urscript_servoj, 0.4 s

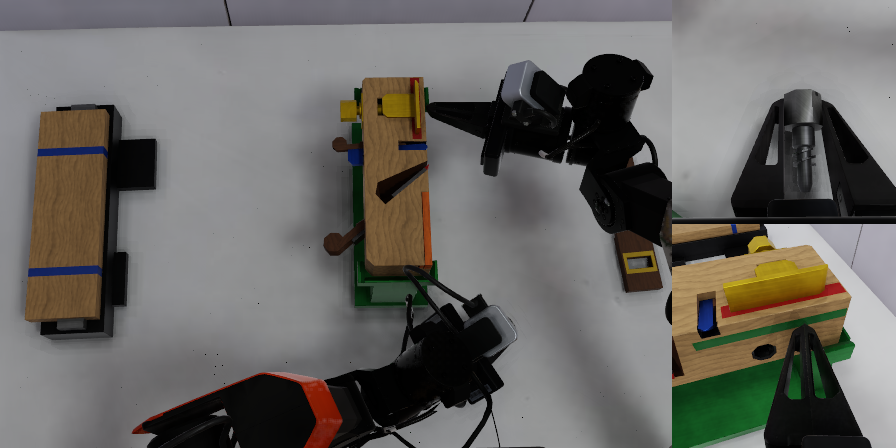R joints 15 122 -71 -37 55 -16, 452 -60 143, 30 94 -16, 95 -30 0, 0. L joints -69 123 -53 -46 7 0, 224 -140 25, 43 -75 -50, -87 -50 0, 22. Camera 75 57 913, 30 0 -95, -2 -100 0
servoj([0.2625, 2.1273, -1.2399, -0.6442, 0.9620, -0.2753]) # right
rq_move(255) # right
servoj([-1.1961, 2.1396, -0.9180, -0.7977, 0.1307, 0.0008]) # left
rq_move(196) # left

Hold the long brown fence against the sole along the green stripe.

servoj([-1.1923, 2.1659, -0.8995, -0.8269, 0.1250, 0.0009]) # left
rq_move(168) # left
